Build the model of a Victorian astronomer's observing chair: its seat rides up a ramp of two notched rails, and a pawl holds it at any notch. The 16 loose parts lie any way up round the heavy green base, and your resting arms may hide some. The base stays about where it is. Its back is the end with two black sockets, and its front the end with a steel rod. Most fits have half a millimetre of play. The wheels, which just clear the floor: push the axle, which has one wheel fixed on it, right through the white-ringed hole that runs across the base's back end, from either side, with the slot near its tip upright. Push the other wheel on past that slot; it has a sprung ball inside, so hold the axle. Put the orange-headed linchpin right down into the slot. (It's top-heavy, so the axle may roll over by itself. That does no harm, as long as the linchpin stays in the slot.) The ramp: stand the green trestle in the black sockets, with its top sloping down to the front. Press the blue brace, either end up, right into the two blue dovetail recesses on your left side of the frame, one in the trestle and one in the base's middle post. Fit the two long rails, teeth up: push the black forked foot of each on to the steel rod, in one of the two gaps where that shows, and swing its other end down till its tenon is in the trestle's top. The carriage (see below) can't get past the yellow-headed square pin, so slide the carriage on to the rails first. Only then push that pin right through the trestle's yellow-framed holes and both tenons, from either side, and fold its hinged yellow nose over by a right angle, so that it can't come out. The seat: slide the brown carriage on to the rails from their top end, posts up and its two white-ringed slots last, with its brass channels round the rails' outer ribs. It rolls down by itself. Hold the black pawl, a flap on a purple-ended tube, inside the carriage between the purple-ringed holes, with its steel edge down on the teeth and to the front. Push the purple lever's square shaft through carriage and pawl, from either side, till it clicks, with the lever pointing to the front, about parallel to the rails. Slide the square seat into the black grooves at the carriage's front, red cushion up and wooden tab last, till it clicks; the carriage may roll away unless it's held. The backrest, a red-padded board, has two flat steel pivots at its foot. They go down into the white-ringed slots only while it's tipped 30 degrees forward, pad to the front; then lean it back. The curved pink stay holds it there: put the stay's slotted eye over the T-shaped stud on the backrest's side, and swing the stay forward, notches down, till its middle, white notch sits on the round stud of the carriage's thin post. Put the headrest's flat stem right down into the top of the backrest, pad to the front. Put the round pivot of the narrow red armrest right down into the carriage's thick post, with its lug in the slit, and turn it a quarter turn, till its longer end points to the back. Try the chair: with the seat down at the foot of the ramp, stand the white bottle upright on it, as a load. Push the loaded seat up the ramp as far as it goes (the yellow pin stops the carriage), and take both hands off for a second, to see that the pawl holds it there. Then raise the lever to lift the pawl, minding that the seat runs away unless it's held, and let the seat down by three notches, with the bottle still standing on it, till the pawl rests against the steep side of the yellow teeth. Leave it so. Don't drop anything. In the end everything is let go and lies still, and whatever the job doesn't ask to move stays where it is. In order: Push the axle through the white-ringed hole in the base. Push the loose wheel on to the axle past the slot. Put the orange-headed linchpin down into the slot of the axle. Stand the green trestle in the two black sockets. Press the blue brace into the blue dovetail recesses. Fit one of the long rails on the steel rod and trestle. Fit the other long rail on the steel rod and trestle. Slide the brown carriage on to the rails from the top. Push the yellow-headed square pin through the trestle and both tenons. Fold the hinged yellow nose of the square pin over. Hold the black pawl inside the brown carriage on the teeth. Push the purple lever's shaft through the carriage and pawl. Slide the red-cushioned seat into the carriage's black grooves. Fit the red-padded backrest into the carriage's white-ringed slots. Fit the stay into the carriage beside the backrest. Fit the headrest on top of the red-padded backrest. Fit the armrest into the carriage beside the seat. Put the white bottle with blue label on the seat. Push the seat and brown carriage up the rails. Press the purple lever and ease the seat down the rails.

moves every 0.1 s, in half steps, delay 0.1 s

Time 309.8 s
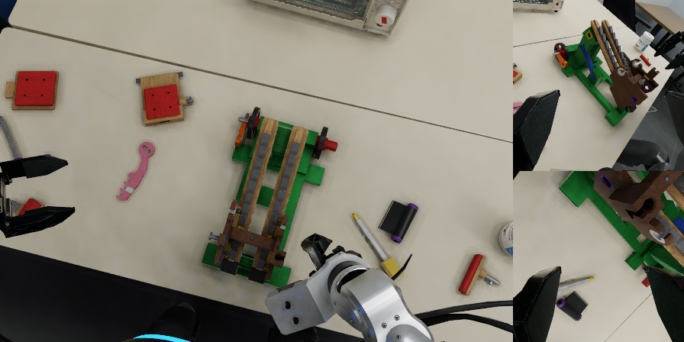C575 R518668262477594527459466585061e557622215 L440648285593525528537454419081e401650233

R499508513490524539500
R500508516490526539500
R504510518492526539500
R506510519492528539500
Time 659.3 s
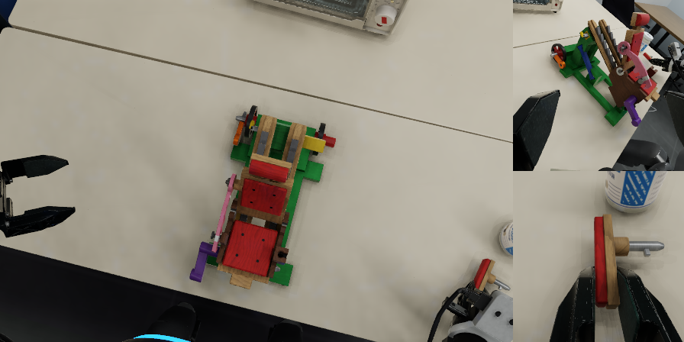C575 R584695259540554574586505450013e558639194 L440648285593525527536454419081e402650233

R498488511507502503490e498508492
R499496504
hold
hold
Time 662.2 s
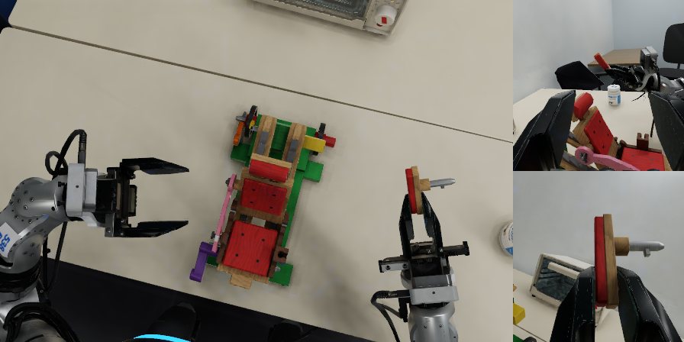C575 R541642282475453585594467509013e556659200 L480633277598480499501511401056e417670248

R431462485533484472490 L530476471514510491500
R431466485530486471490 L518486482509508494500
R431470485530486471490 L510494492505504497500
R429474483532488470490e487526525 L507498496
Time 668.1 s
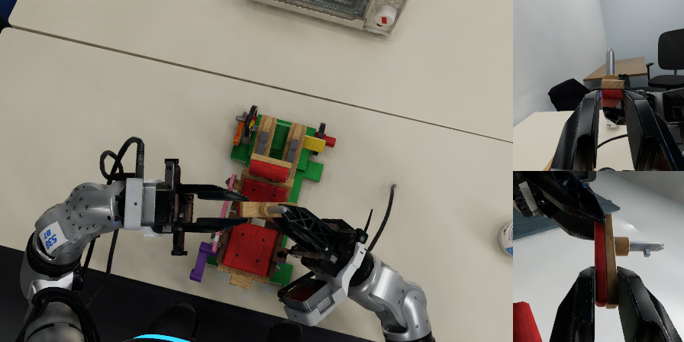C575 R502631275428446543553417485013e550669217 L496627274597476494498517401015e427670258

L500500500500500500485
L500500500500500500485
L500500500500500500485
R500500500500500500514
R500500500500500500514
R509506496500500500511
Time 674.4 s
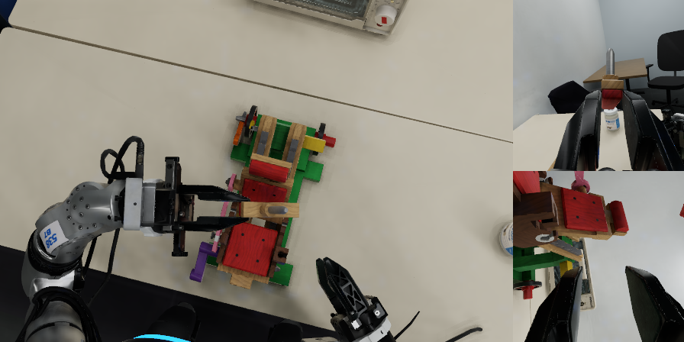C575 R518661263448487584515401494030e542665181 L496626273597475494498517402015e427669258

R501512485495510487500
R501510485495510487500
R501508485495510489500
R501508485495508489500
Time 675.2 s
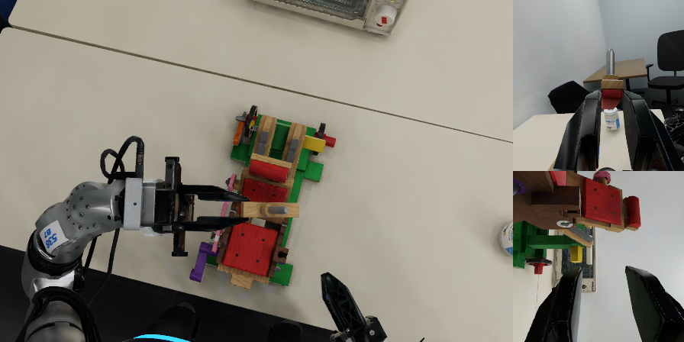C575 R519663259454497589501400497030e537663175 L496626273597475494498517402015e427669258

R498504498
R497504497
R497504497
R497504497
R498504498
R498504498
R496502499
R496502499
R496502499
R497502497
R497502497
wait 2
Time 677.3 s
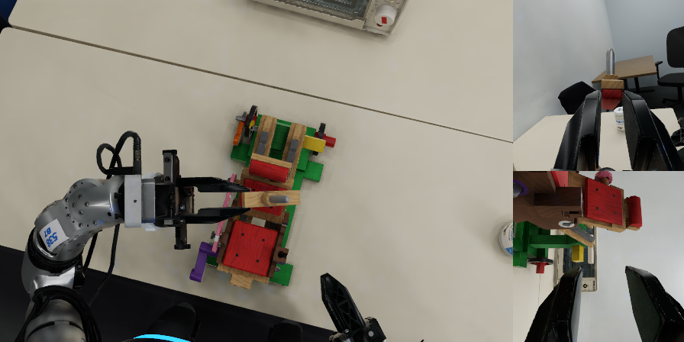C575 R519664259455498589502400498030e537662174 L497623278597474502508526404015e428668260

L496466556529462493490
L493464553531462493490
Re492510502 L490460547531464493490
Re492510502 L489458543533464493490
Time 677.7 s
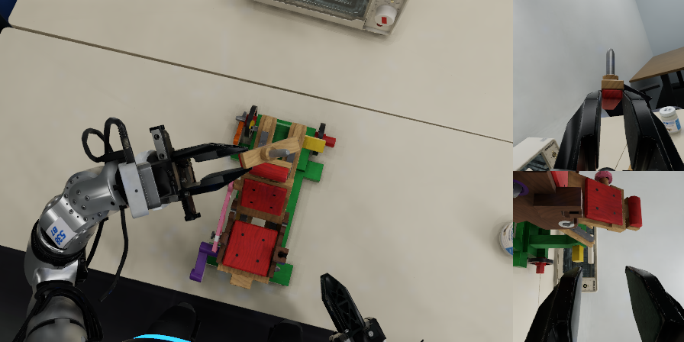C575 R519664259455497589502400498030e537663174 L496617287594469517529541414015e430666262

L488456536535466492490
L487456532535468492490
L487454525535470492490
L486454522538470494490
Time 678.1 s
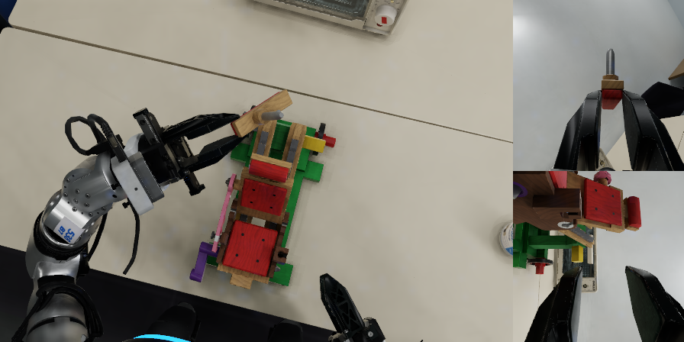C575 R519664259455497589502400498030e536664174 L494609292588461526546555430015e431663264

L487454513539470493490
L487454507539472493490
L492468502528482496490
L494474499526486498490
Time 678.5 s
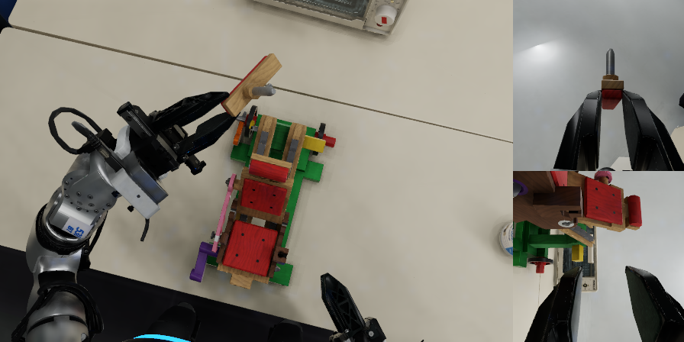C575 R519664259455497589502400498030e536664174 L492602294583452529556566450015e432661266

L495474497526486498490
L495472495526486496490
L495482495518490498490
L497486495516492498490
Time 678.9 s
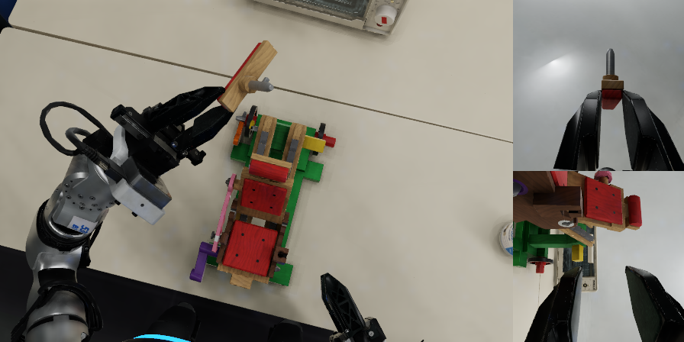C575 R519664259455497589502400498030e536664174 L492598293580447528560571463015e432660267

L498484492518492498490
L500482490520490498490
L500482490520490498490
Re493510504 L500484490518492498490
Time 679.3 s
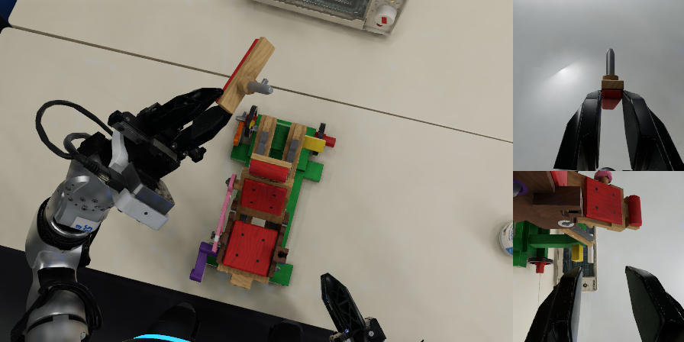C575 R519664259455497589502400498030e536664174 L492596292579444526561574472015e432659267

Re493510504 L498488492512494499490
L498494498506496499490
L498496500
L498496498
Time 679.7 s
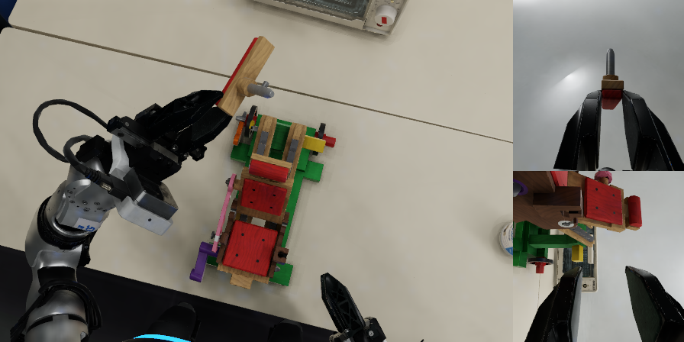C575 R519664259455497589502400498031e535665175 L492595291578443525562575476015e432659267

L498496498
L498496498
L498496498
L498496498
L500496498
L503488487518496500490
L504480474533492499490
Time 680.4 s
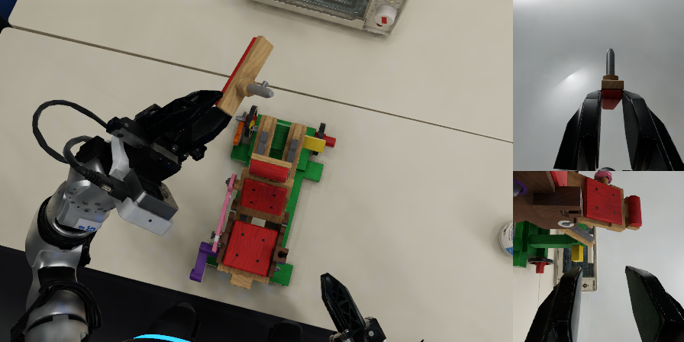C575 R519664259455497589502400498031e535665175 L492594290578442524563575480015e432658267

L510480463543490501490
L514486460544490502490
L517490457544492504490
L519494457544492504490
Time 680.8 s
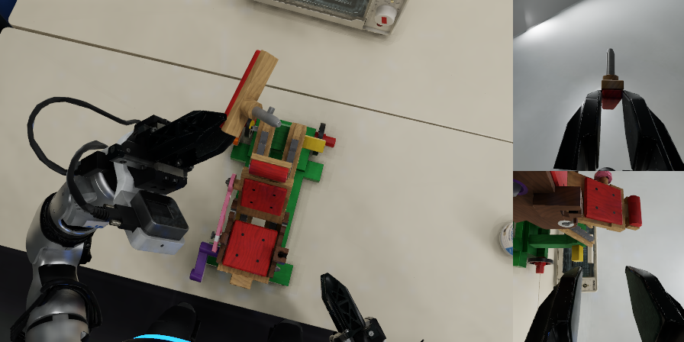C575 R519664259455497589502400498031e535665175 L494591282577437512563578504015e433657268

L519500455544494504490
L520506454544494506490
L522512454543496509490
L524516453543498509490
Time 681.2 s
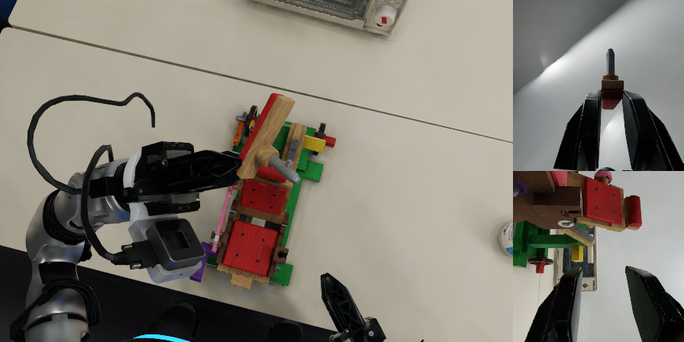C575 R519664259455497589502400498031e535665175 L497591273579439496560575527015e434655269

L524522453543498509490
L524526453543500511490
L525532455544500513490
L524536460542500513490
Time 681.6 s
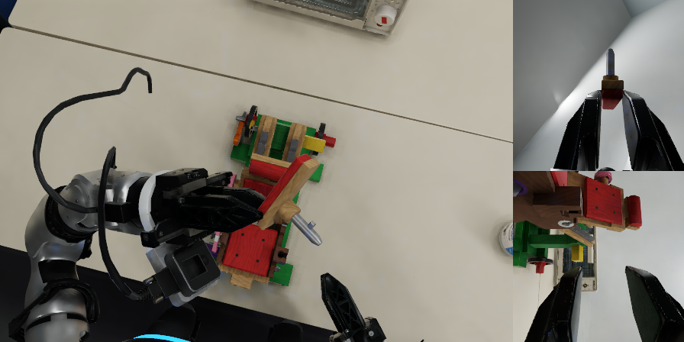C575 R519664259455497589502400498031e535665175 L501595264582447480556569547015e434653270

L523542464540500515490
Re493510504 L523546464540502515490
Re493510504 L522552468541502517490
L522556472541502517490
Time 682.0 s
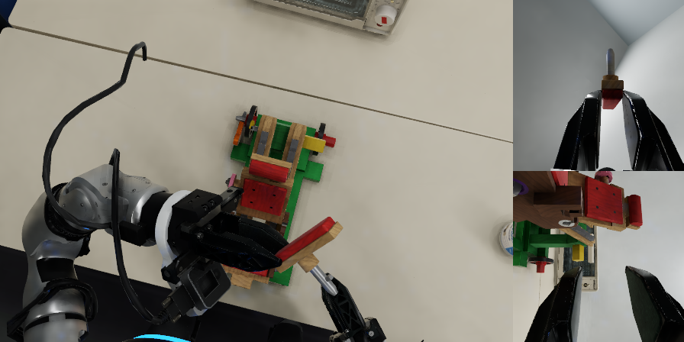C575 R519664259455497589502400498031e534666175 L505603256586461467551559563015e434651270

L519560477539502520490
L518562480537502520490
L515564484538504522490
L512564489538504524490
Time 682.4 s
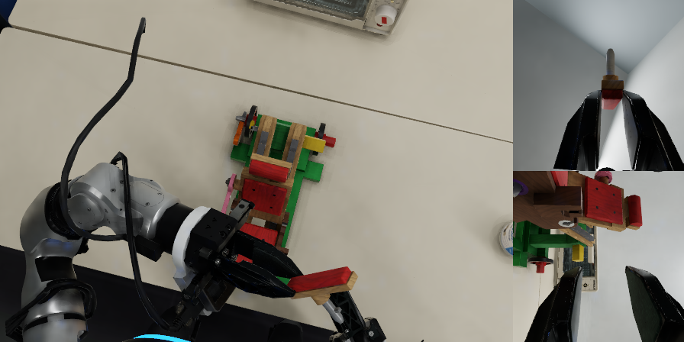C575 R519664259455497589502400498031e534666175 L508614251588481457546548575015e434649271

L509566496536502525490
L508568500534502525490
L505566503535502527490
L501564506535502527490
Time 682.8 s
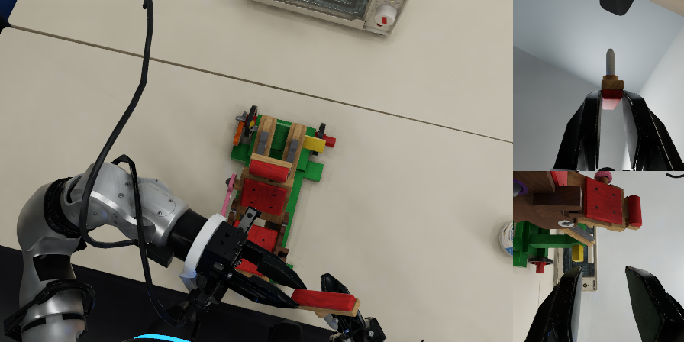C575 R519664259455497589502400498031e534666175 L509626250588505453542536583015e435647271

L499562513535500527490
L498560517535500527490
L495554524533498529490
L492552528533498529490
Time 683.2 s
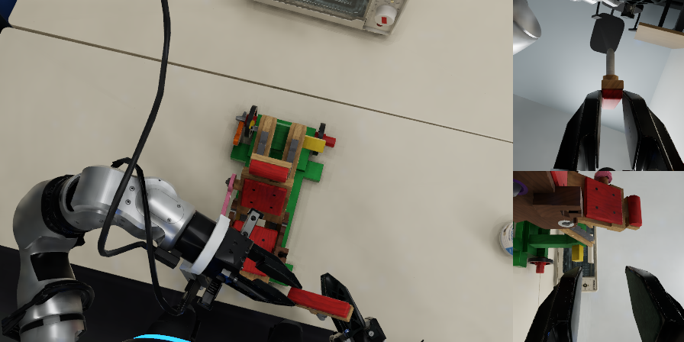C575 R519664259455497589502400498031e534666175 L509636251584530455539523589015e435642272

L489550535531494530490
L486548540532492532490
L483546545530490532490
L484542547527488529490
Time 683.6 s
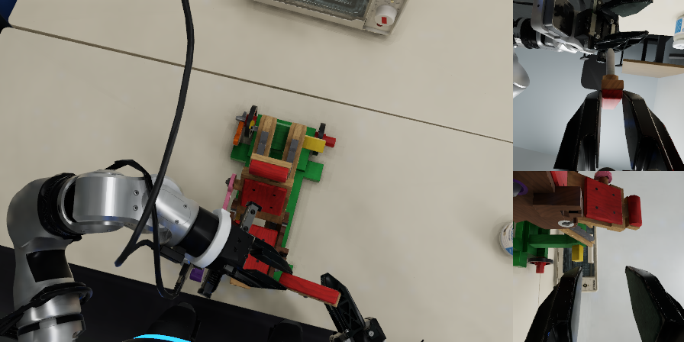C575 R519664259455497589502400498031e534666175 L506645257577554466534510593015e436638272

Re493508504 L488532538518490518490
Re493510504 L490526529513492513490e486482493
L493524522510494510490e484482493
L494522520508494508490
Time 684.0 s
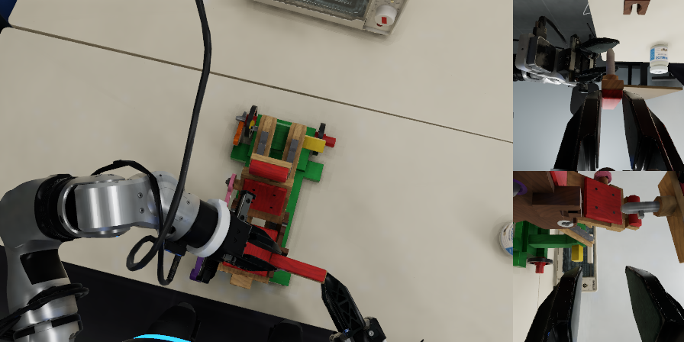C575 R519664259455498589502400498031e533667175 L504650262572565476528504596015e435635271

L497520515506496507490
L497514513507496505490
L497510513507496503490
L497510513507496503490
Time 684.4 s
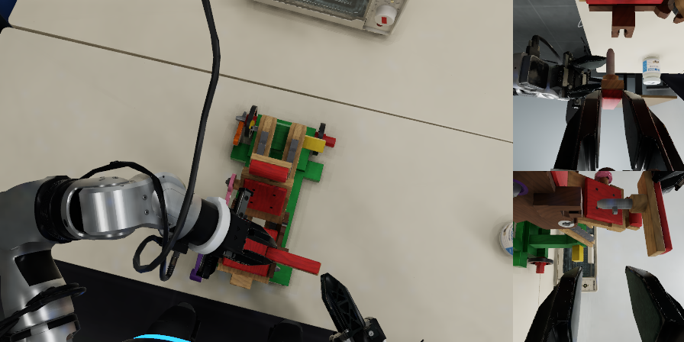C575 R519664259455497589502400498031e533667175 L503654264569569479527502596015e434633271

L497512515507494503490e493488495
L499510515505496503490e493488495
L500504508
hold
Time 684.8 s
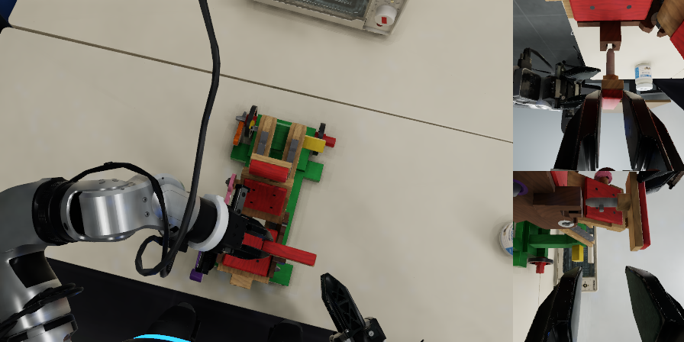C575 R519664259455497589502400498031e533667175 L502656266567572483526499597015e433632270

L502494502
L503494503
L503494503
L503494503
L503494503
L503494503
L503494503
L503494503
L503494503
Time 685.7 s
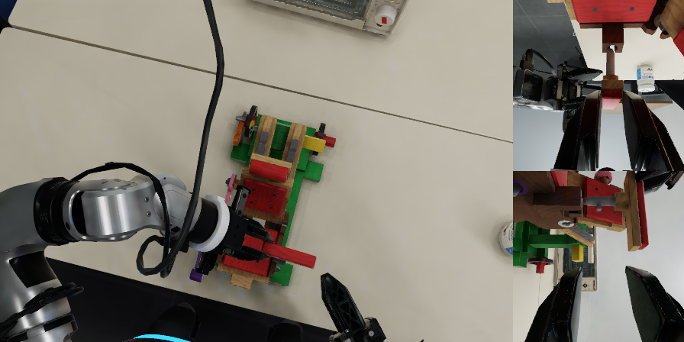C575 R519664259455497589502400498031e533667175 L502656266568572483526499597015e433632270

L502496502
hold
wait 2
L502502500498498500490
L500506500
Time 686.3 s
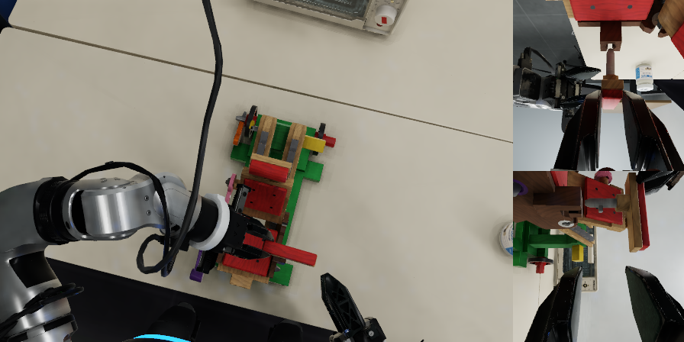C575 R519664259455497589502400498031e533667175 L503656266568571483525499597015e433632270

L500508500
L498510500
L498512500
L498516498
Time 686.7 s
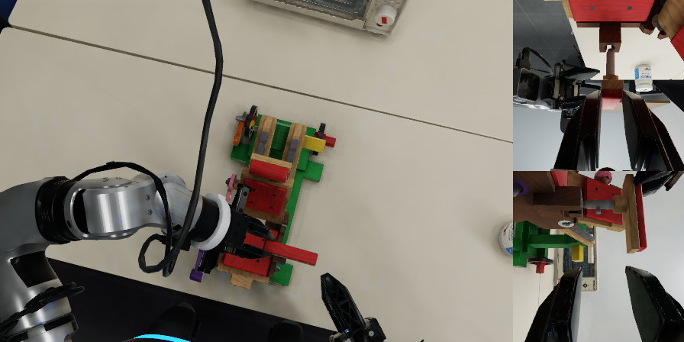C575 R519664259455497589502400498031e533667175 L503657266568571482525500597015e433632270

L498518500
L498516500e493498497
L498516500e493496497
L496520499
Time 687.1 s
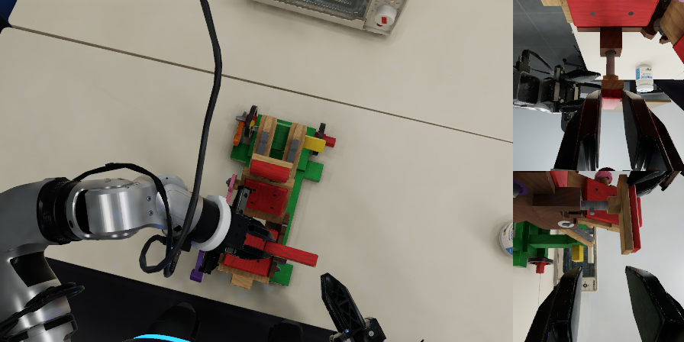C575 R519664259455497589502400498031e533667175 L503658266569570482525499597015e432633270

L496522501
L500500500500500500490
hold
hold
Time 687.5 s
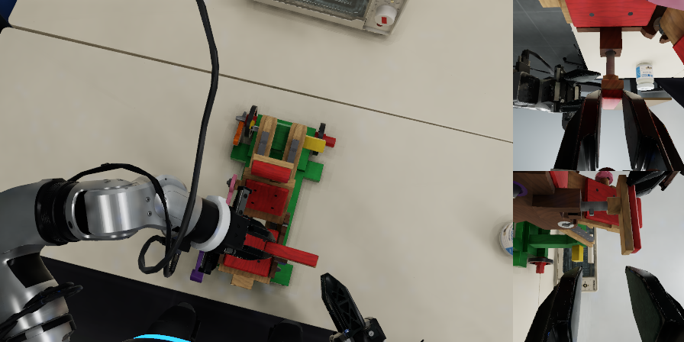C575 R519664259455497589502400498031e533667175 L503658266569570483525499597015e432633270

hold
hold
L498502500499498504490
L498500500498496509490
L498502500498496509490
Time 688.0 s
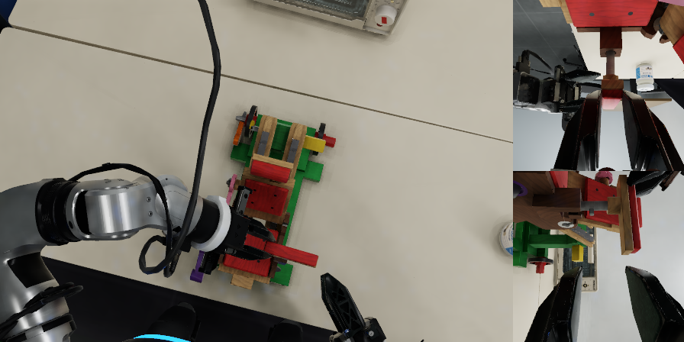C575 R519664259455497589502400498031e533667175 L503658266568571483525499597015e432632270

L496506501
L496508501
L496510501
L496512501
L498514500
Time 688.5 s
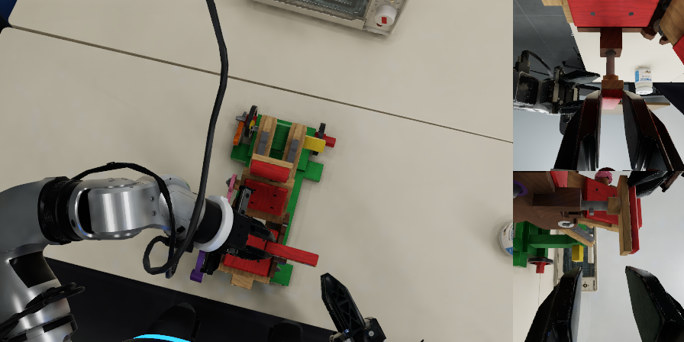C575 R519664259455497589502400498031e533667175 L503658266568572483524500597015e433632270

L496518501
L496520501
L500500500500500500490
hold
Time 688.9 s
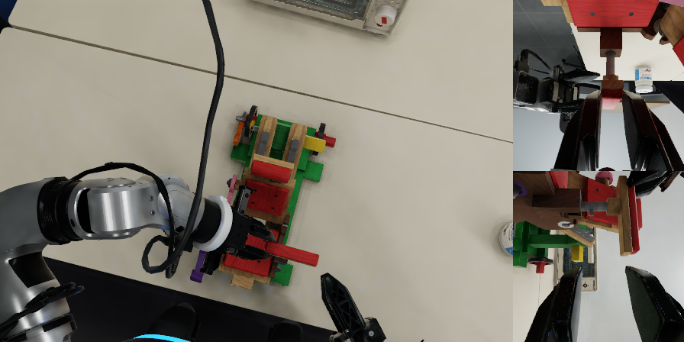C575 R519664259455497589502400498031e533667175 L503658266568571483524501597015e432632270

L498500500
hold
hold
L498500500498498502490
L496500501497498505490
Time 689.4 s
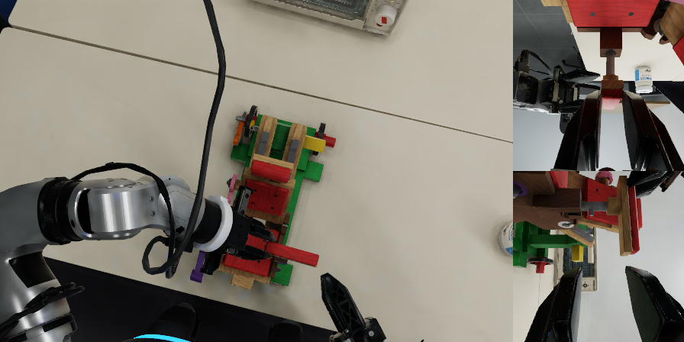C575 R519664259455497589502400498031e533667175 L503658266568571483524500597015e433632270

L496502501
L496504501
L498506500
L498506500
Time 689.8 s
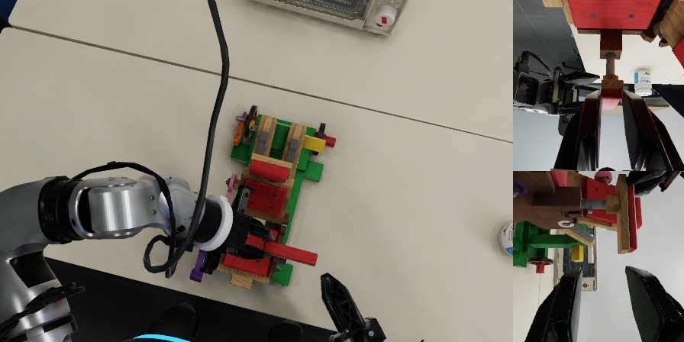C575 R519664259455497589502400498031e533667175 L503658266567573483523501597015e433631270

L498508500
L500508498
L500506500
hold
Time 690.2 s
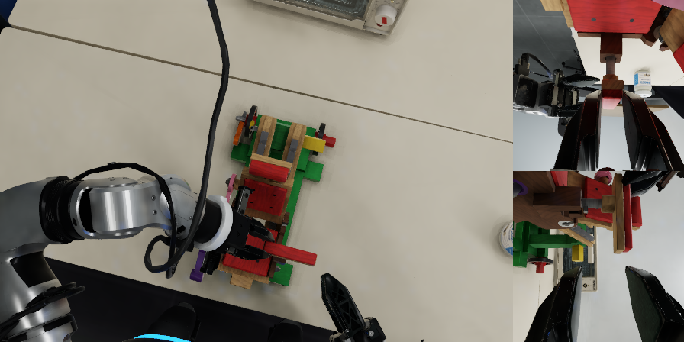C575 R519664259455497589502400498031e533667175 L503659266567573483523502597015e433632270

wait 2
L498506500502502498490
L496508499
L498508498
L498508498
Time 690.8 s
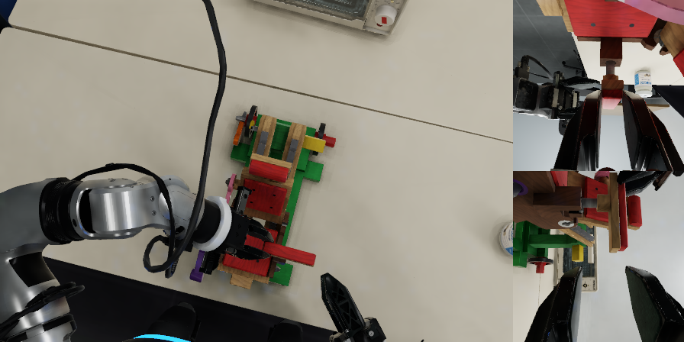C575 R519664259455497589502400498031e533667175 L502660266567572483524501597015e432633270

L498510500
L498512500
L500512500
L500512498
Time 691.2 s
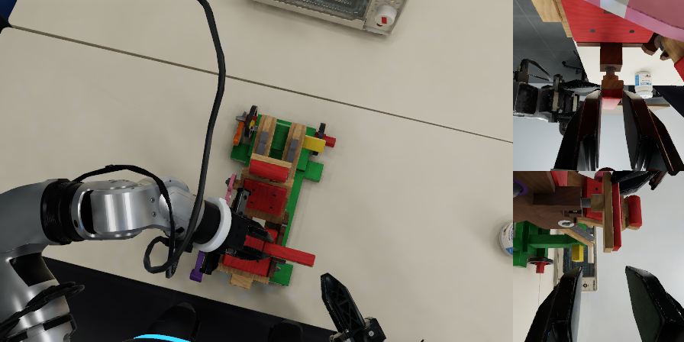C575 R519664259455497589502400498031e533667175 L502662266567572483524501597015e432634270

L498512498
L498512498e493496495
L498510500e493492495
L498508498
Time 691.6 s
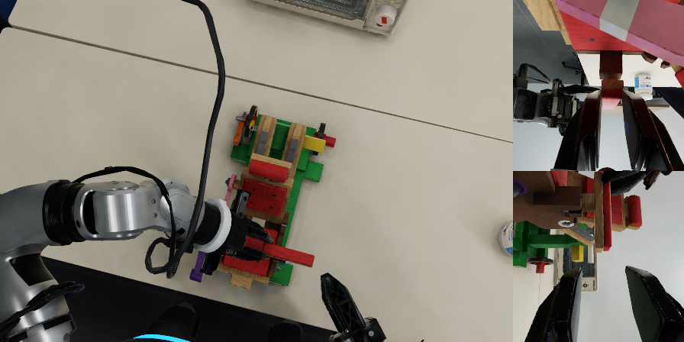C575 R519664259455497589502400498031e533667175 L502664266568572483524500597015e431634270

L498506498
L498506498
L498506498
L496506499
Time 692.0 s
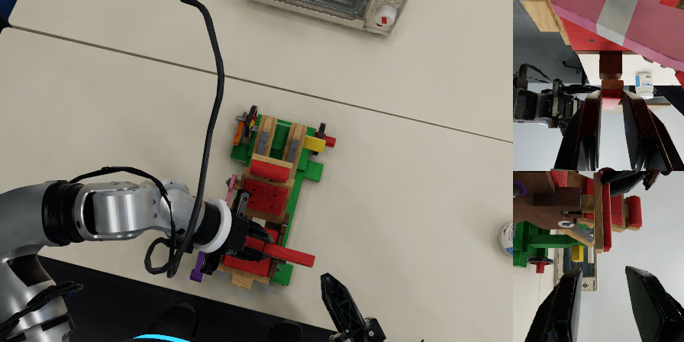C575 R519664259455497589502400498031e533667175 L503664266568571483524500597015e431634270

L500500500500500500490
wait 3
L499504496498488502490
L498506492497476505490
L496506493499468506490
L496506493499466504490
L496506491498466502490
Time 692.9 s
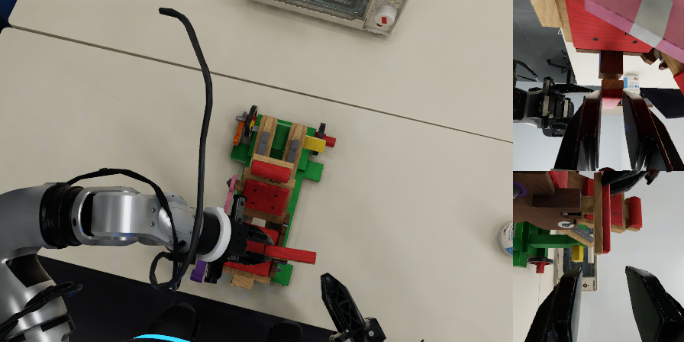C575 R519664259455497589502400498031e533667175 L503664265569572494508500600015e430633269

L496506493497466503490
L496508493497466503490
L496508493497466503490
L496508493497464503490
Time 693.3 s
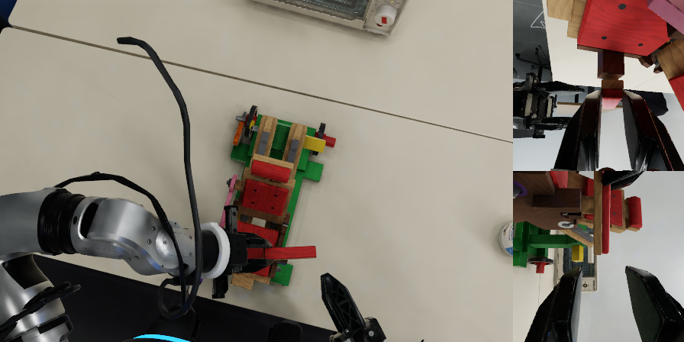C575 R519664259455497589502400498031e533667175 L503664265569572509488499599015e430631269

L496508493497464503490
L496508493497464503490
L498508492497466503490
L498508492495466503490
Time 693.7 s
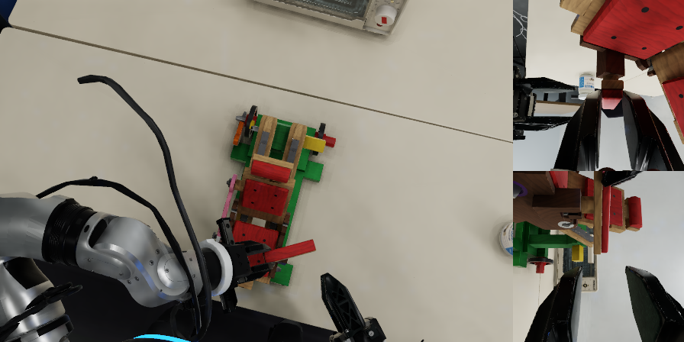C575 R519664259455497589502400498031e533667175 L503664264566571524467499594015e432629269

L498508492495466503490
L497508495496476501490
L495506497496488501490e510510506
L496506499
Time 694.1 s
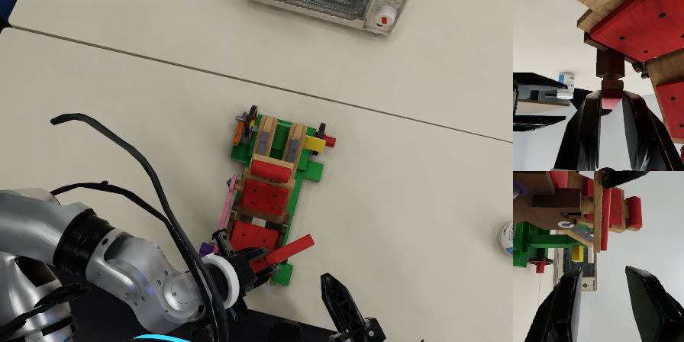C575 R519664259455497589502400498031e533667175 L503664263562571533453500588015e435629270

L497506497
L497506497
L497506497
L497506497
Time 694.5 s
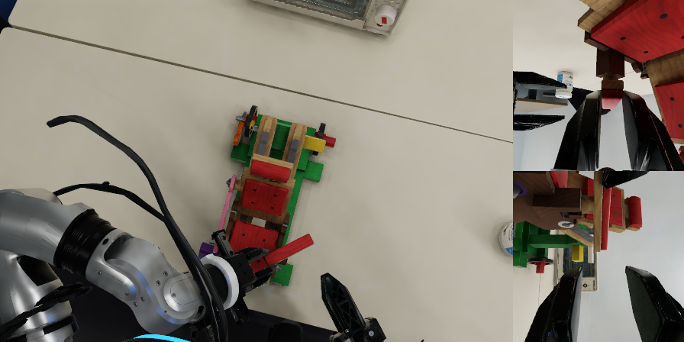C575 R519664259455497589502400498031e533667175 L503664263562571533453500588015e435630270

L497506497
L497506497
L497508497
L498506498
L498506498
L498506498
L498508498
L498508498
L498506498
L500502498
L500498500500500500490
L500498500500500500514
L500500500500500498513
L500500500500500498509
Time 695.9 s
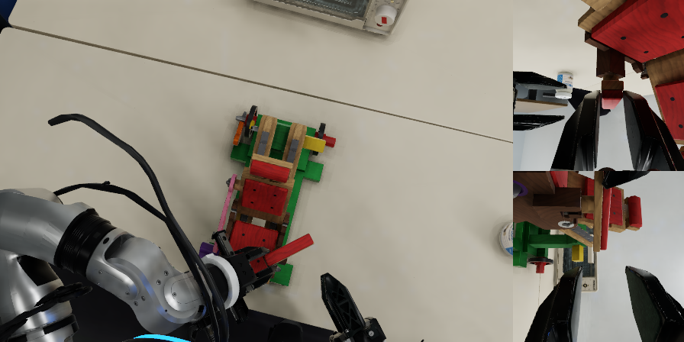C575 R519664259455497589502400498031e533667175 L503664263562572533453500588026e435630270

hold
hold
hold
hold
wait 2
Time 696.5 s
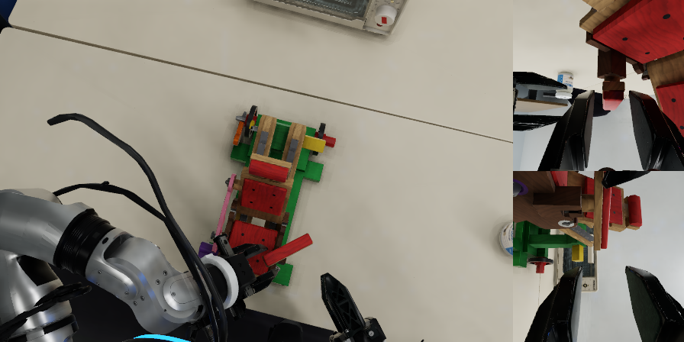C575 R519664259455497589502400498031e533668176 L503664263562572532453501588026e435630270

hold
R485500526500498500495 L498492500
R474500547500496500495 L496486501
R474502547 L496486501
R476506538 L494484499
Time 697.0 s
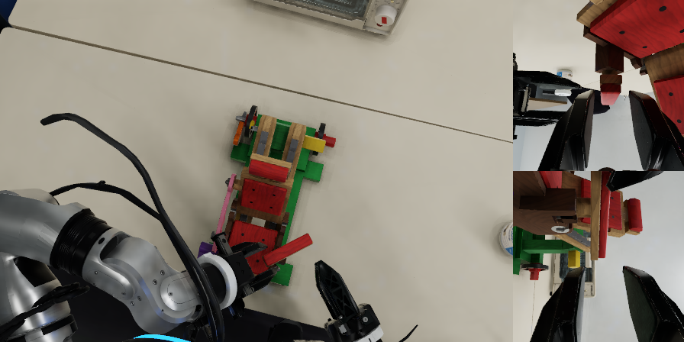C575 R516663265453496588502400497027e534671181 L503662264562571533453500588026e434629270

R479506533 L492482500
R480502531 L492482500
R484502522 L494486499
R487502515 L492486500
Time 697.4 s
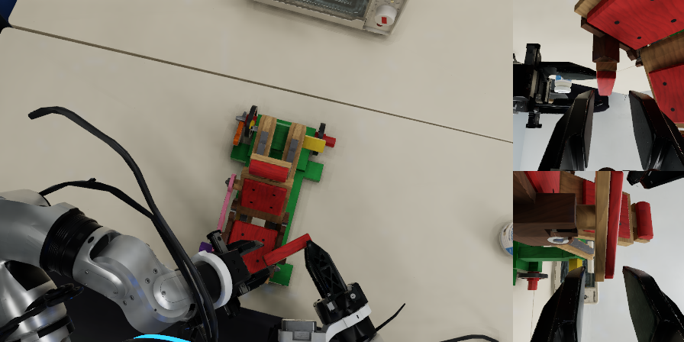C575 R513664270453497588502400498027e535675186 L502659264562571533453500588026e432627269

R490502512 L490486502
R490500510 L490486502
R492500510 L490488500
R494500510 L490486500
